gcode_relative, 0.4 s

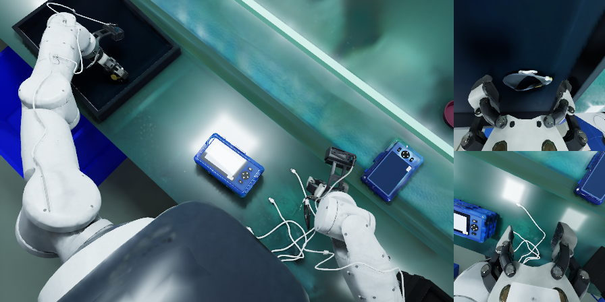R 447 -119 186, 43 18 -89, 39 -92 0, 81. L 322 705 30, 18 -7 -98, 9 -99 9, 119. Camera 182 16 1020, 18 16 -97, 67 -75 0

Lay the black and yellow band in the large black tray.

T1 G91 G1 X0.0 Y0.0 Z0.0 A0.0 B0.0 C0.0 S81.6
T2 G91 G1 X-4.1 Y-2.5 Z63.3 A0.1 B-0.1 C-0.1 S120.2
